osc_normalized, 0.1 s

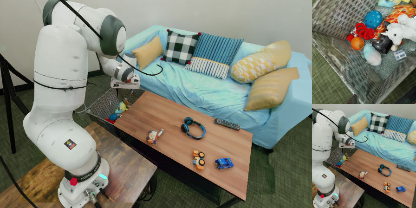R 457 271 118, -17 24 -95, 74 -61 -29, 90. Camera 3 -359 820, 56 40 -73, 58 -82 0

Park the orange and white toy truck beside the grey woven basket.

[-0.014, -0.088, 0.008, 0.019, -0.007, 0.046, -1.00]
